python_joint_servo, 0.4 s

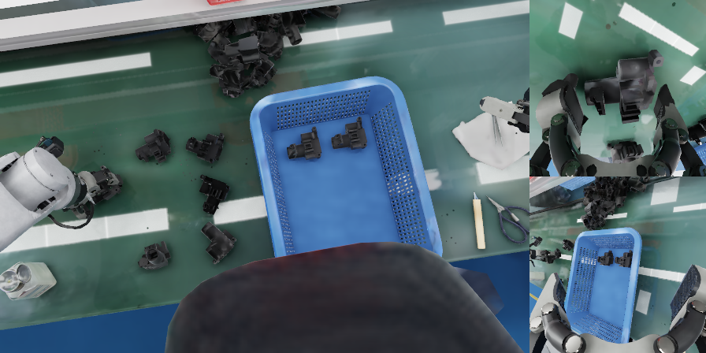R joints -88 -53 132 -118 -7 2 86, 391 -378 320, 69 49 -53, 19 -83 -52, 121. L joints -1 -35 37 -86 -56 29 -24, 391 328 18, 8 -15 -99, 48 -86 17, 79. Camera 189 14 1007, 19 -3 -98, -14 -99 0
right.servo_j([-1.536, -0.922, 2.300, -2.057, -0.127, 0.035, 1.496])
right.gripper.move(0.121)
left.servo_j([-0.020, -0.615, 0.646, -1.496, -0.973, 0.499, -0.416])
left.gripper.move(0.079)

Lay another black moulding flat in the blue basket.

left.servo_j([-0.027, -0.649, 0.649, -1.487, -0.980, 0.556, -0.417])
left.gripper.move(0.039)
